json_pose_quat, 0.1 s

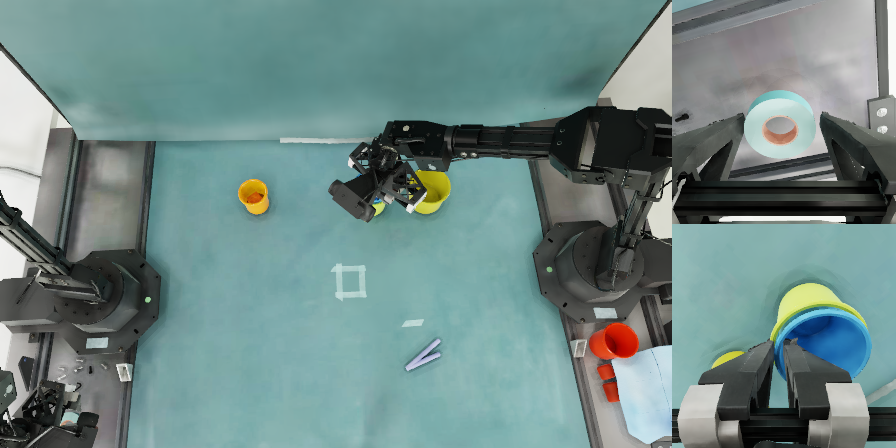R 166 -81 86, -1 1 -100, 71 71 0, 5. L -229 507 53, 0 -1 -100, -97 25 -1, 58. Camera -240 20 976, 37 0 -93, -6 -100 -2
{"right": {"position": [0.166, -0.081, 0.086], "rotation": [0.007, -0.383, -0.924, -0.003], "gripper": 0.005}, "left": {"position": [-0.229, 0.507, 0.053], "rotation": [0.003, 0.612, -0.791, 0.007], "gripper": 0.058}}

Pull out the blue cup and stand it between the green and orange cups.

{"right": {"rotation": [0.007, -0.382, -0.924, -0.004], "gripper": 0.000}, "left": {"position": [-0.233, 0.509, 0.072], "rotation": [0.009, 0.610, -0.792, -0.001], "gripper": 0.018}}
